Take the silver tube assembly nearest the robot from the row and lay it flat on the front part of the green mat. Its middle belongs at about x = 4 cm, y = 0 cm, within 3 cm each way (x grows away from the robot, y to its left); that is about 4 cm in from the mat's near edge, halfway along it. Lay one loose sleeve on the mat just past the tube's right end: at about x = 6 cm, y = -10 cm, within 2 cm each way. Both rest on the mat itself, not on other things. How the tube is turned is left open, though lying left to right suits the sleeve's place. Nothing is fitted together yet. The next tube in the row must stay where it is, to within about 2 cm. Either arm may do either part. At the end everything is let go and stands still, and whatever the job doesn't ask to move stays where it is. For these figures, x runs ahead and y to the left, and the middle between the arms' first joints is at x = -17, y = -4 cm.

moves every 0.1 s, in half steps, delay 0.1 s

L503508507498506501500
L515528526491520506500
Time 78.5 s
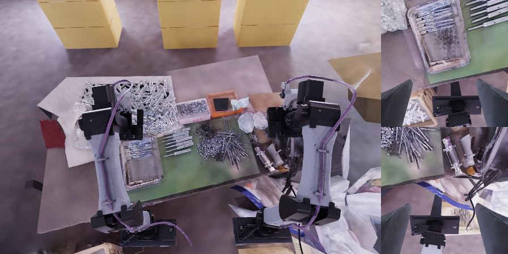C559 R580671345496589545600502504087 L443671344499587549600501499087

L533560551481542512500
L555596575473566519500
L575626582467586526500
L593646578465600531500
L607658563466610533500
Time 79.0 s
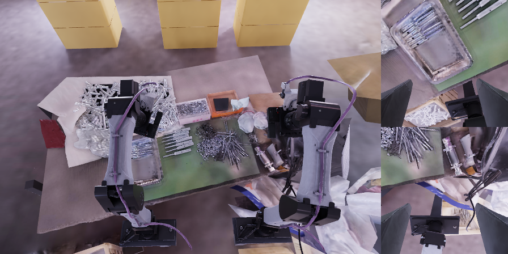C559 R580671345496589545600502504087 L454688356508594532592505462087

L613662546467612532500
L607656527469610529500
L594638510473598525500
L572610502480582521500
L543572500488558513500
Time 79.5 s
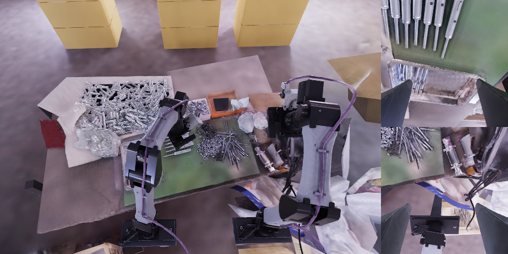C559 R580671345496589545600502504087 L478721362504600502544500410087

L517534504497534508500
L501512508501516504500
L497504510501506504500
L498504507
L498504507
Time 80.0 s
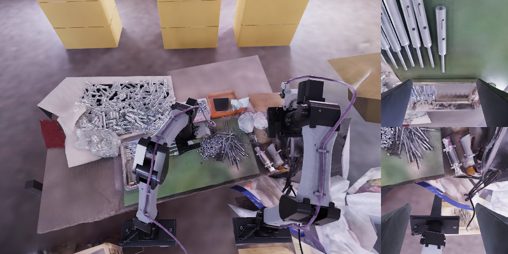C559 R580671345496589545600502504087 L482727361501600498526498404087

L498502507
L500502506
L500500506
L502498506
L502496506
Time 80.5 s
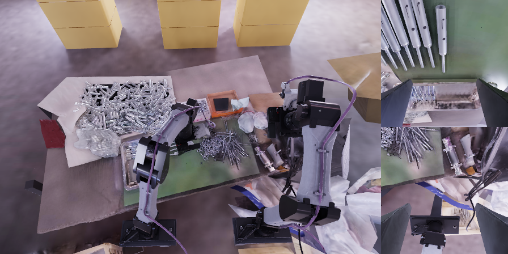C559 R580671345496589545600502504087 L481728361499600497526497403087

L502496506
L502496506
L502496506
L501496504
hold
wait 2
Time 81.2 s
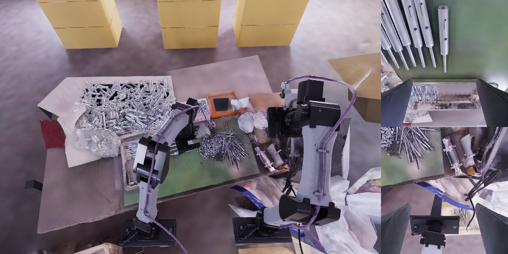C559 R580671345496589545600502504087 L481728362499600498526498403087

L511514500502500499460
L522528502500500500460
L518546497498500501460
L509556490494500502476
L498544484494498502485
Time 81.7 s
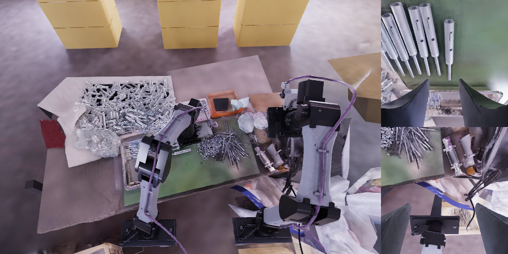C559 R580671345496589545600502504087 L484731365501600502524501403034

L492542475491496504500
L493542477493496503500
L493544477493496503500
L492542475491498504500
L492534475491498504500
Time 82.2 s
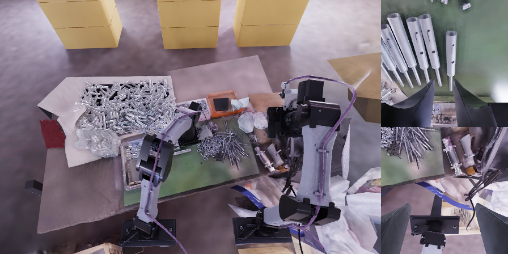C559 R580671345496589545600502504087 L485737365501600502524502403025

L493532477493498503500
L494532479493498503500
L493534477493498503500
L493534477493498503500
L491528476491498504500
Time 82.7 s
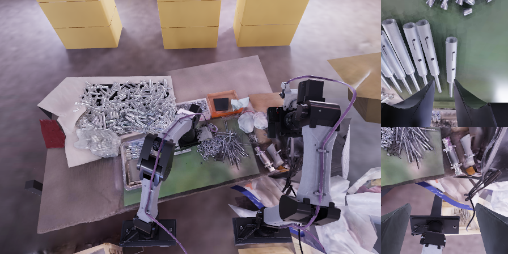C559 R580671345496589545600502504087 L485740365501600502524502403025

L493522477491498504500
L493518477493498503500
L494516479493498503500
L494514479493498503500
L494514479493498503500
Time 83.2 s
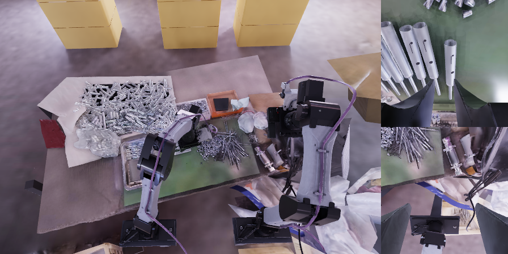C559 R580671345496589545600502504087 L485742365501600501524501403025

L495512481494498502500
L497508486
L497504493
L500500500
hold
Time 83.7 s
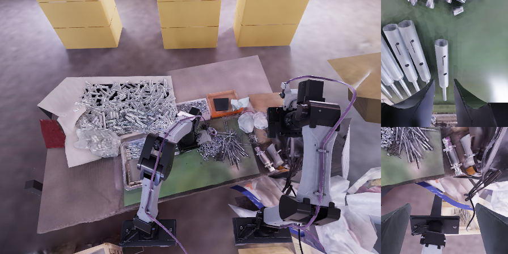C559 R580671345496589545600502504087 L484743362499600498525498403025

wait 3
L500506500
L501514497
L500520496
L500520496
L499518496
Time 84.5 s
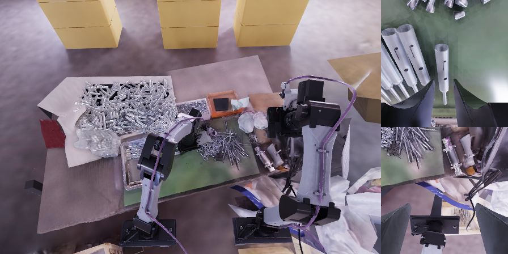C559 R580671345496589545600502504087 L484745362500600499525499403025

L498520494
L498516494
L499512496
L499508496496500501483
L499508496498500501483
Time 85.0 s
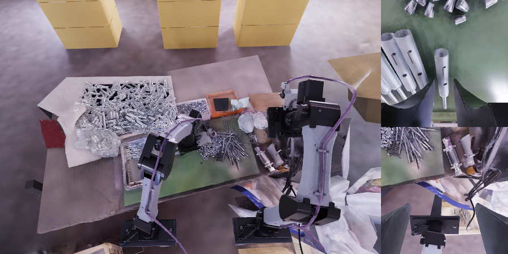C559 R580671345496589545600502504087 L484747362500600500525500403025

L499506498498500501491
L499506496498500501495
L499506498498500501495
L499506498498500501495
L506492498
L512480497
L522460496
L533442498
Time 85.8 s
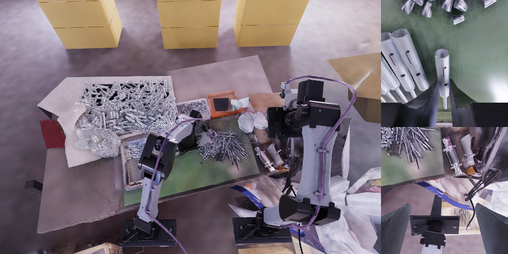C559 R580671345496589545600502504087 L484747361499600498525498403014

L530446512507500495490
L521458520509498494490
L511466517509498494490
L508468516507498495490
L508470516507498495490
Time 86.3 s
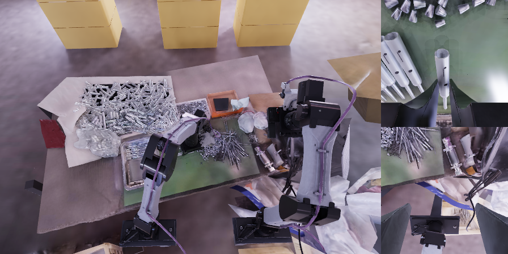C559 R580671345496589545600502504087 L487744359497600496524496403014

L509470518509498494490
L508476516507500495490
L506480509505500496490
L504484505
L503488503
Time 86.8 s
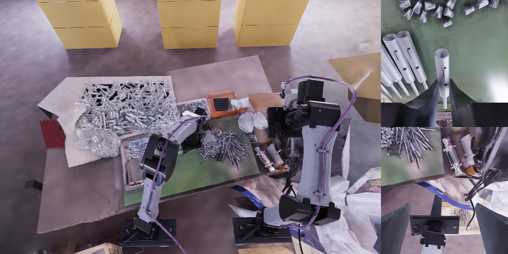C559 R580671345496589545600502504087 L488742361498600498525498403014

L503488501
L503490501
L503494501
hold
hold
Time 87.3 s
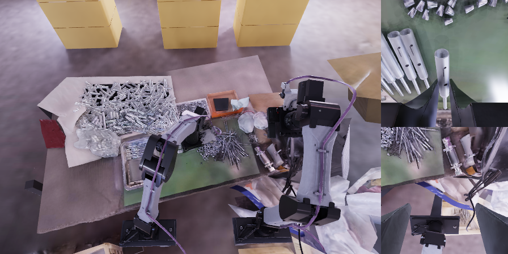C559 R580671345496589545600502504087 L488740361499600499525499403014

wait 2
L513502473500504500490
L526502447500506500490
L522504442
L528510433497506503490
L527518425497504503490
